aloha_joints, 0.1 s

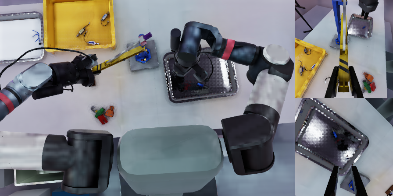R joints -73 -49 60 -105 -73 95 123, 291 -136 150, -17 -8 -98, -61 79 4, 27. L joints -27 103 -42 -117 -32 -25 0, 305 239 216, 25 -66 -71, -93 -36 0, 20. Camera 64 52 1138, 11 -1 -99, -8 -100 0
[-0.467, 1.792, -0.733, -2.041, -0.567, -0.442, -0.003, 0.44, -1.268, -0.863, 1.042, -1.829, -1.272, 1.655, 2.147, 0.59]

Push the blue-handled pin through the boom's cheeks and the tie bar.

[-0.467, 1.792, -0.733, -2.041, -0.567, -0.442, -0.003, 0.00, -1.334, -0.652, 1.250, -1.521, -1.232, 1.802, 1.958, 0.58]
